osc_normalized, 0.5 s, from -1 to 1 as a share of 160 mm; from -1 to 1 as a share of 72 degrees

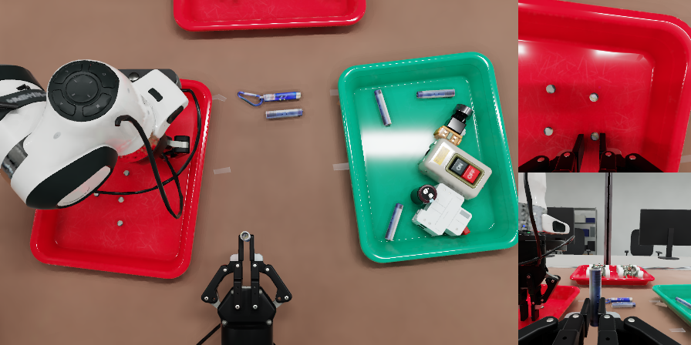R 308 15 109, 100 -1 -1, -1 -100 0, 12. L 460 167 17, -1 0 -100, -1 -100 0, 21. Camera 307 -18 865, 14 2 -99, -2 -100 -2

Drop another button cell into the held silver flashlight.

[0.000, 0.000, 0.000, 0.000, 0.000, 0.000, 0.99, -0.002, 0.002, 0.003, 0.000, 0.000, 0.000, 0.95]
